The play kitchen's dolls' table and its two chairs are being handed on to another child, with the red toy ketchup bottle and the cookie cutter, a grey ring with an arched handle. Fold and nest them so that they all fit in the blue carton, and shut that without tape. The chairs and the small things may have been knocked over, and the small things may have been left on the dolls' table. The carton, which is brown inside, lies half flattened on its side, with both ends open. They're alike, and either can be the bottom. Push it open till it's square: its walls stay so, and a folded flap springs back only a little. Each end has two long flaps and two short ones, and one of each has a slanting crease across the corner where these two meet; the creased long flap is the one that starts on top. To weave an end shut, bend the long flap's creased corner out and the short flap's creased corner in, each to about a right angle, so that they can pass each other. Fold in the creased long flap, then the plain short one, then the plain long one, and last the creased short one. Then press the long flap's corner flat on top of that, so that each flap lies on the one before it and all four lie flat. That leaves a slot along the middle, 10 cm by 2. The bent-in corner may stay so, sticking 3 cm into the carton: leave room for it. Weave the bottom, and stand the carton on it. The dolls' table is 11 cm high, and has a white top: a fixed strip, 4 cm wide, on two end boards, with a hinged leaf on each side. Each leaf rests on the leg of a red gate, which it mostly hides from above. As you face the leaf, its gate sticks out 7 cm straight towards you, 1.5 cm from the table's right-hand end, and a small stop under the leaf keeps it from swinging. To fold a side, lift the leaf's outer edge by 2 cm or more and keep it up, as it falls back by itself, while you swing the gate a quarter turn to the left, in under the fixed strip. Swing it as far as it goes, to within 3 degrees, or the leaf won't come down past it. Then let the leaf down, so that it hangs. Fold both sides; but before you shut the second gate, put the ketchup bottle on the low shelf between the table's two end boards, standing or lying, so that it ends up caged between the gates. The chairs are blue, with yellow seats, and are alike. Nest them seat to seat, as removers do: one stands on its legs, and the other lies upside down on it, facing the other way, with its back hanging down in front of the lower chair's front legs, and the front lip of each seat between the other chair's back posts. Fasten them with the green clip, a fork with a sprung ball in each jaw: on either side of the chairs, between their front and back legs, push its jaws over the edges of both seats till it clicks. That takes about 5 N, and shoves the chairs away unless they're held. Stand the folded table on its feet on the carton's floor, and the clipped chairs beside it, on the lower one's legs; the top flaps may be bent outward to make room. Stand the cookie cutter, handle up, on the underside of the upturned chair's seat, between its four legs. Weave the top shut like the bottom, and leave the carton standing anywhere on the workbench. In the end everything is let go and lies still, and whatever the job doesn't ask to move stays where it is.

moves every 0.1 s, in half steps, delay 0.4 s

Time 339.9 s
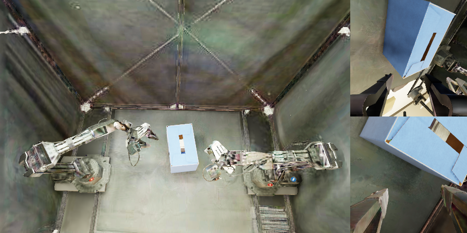C564 R541746318454585527443449564051 L477752335569570485570438536051

done
